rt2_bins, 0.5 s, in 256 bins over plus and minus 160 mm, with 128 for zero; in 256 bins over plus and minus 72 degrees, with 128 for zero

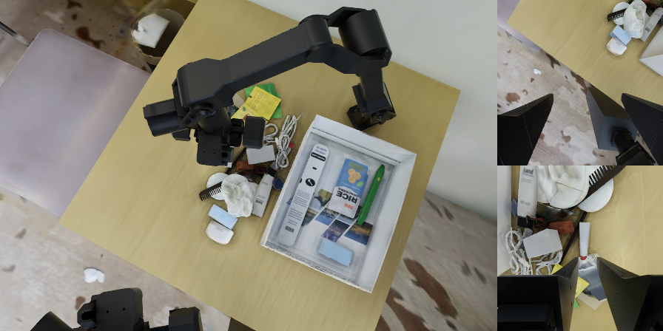R 279 -115 82, -11 -2 -99, 96 28 -11, 23. L 235 239 223, 13 -20 -97, -83 -56 0, 86. Camera 140 68 774, 9 -21 -97, -91 -41 0

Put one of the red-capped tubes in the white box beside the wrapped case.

0 125 127 89 127 129 127 186 128 128 128 128 128 128 0
